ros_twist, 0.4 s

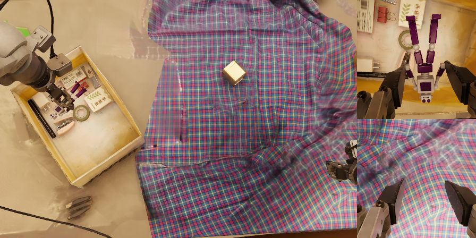R 283 -375 151, 31 3 -95, 8 -100 0, 51. L 444 316 168, -12 -15 -98, -64 -74 19, 47. Camera 146 28 1238, 23 0 -97, -1 -100 0

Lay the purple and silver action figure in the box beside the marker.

right_twist: {linear: {x: 0.000, y: 0.000, z: 0.000}, angular: {x: 0.00, y: 0.00, z: 0.00}}
right_gripper: {position: 0.052}
left_twist: {linear: {x: 0.032, y: 0.057, z: -0.011}, angular: {x: -0.01, y: 0.01, z: -0.12}}
left_gripper: {position: 0.035}
